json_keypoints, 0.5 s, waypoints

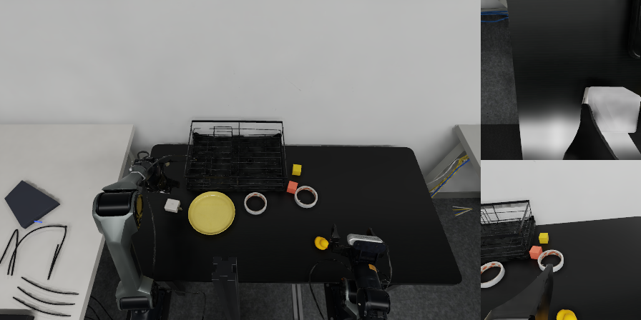R 172 -314 237, 94 -8 -32, -11 -99 -6, 100. L 397 309 104, 17 -1 -98, -7 -100 0, 34. Camera -149 21 1090, 57 0 -82, -2 -100 -1
{"right": {"points": [58.5, -303.7, 275.8, 178.1, -254.1, 240.7, 165.0, -373.0, 233.0]}, "left": {"points": [375.9, 310.4, 222.1, 394.9, 281.6, 104.0, 398.5, 335.6, 103.8]}}

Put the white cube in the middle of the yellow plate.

{"right": {"points": [58.5, -303.7, 275.9, 178.1, -254.1, 240.8, 165.0, -373.0, 233.1]}, "left": {"points": [316.9, 156.9, 205.2, 338.7, 145.6, 87.4, 339.8, 165.6, 87.4]}}
